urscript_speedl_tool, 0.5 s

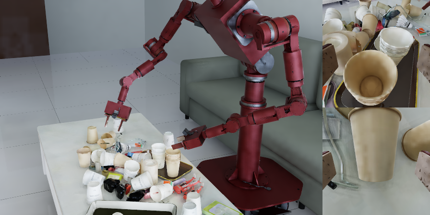R -285 873 2055, -30 86 -40, -95 -22 24, 74. L 76 781 1646, -84 44 31, 33 -4 94, 73. Camera 955, 0 34 94, 100 0 0

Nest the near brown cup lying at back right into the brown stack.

speedl(in_tool([-0.001, -0.002, 0.023, 0.00, 0.00, 0.00]), a=5) # right
rq_move(0) # right
speedl(in_tool([0.002, -0.001, -0.001, 0.00, 0.01, 0.00]), a=5) # left
rq_move(0) # left
